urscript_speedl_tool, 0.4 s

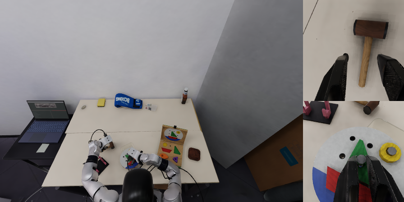R -148 922 336, -74 60 31, 39 0 92, 12. L -351 954 435, 10 90 43, 58 30 -76, 35. Camera 1023, 0 73 69, 100 0 0

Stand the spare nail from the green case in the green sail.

speedl(in_tool([0.005, 0.003, 0.000, -0.01, 0.03, 0.00]), a=5) # right
rq_move(255) # right
speedl(in_tool([0.000, 0.000, 0.000, 0.00, 0.00, 0.00]), a=5) # left
rq_move(143) # left
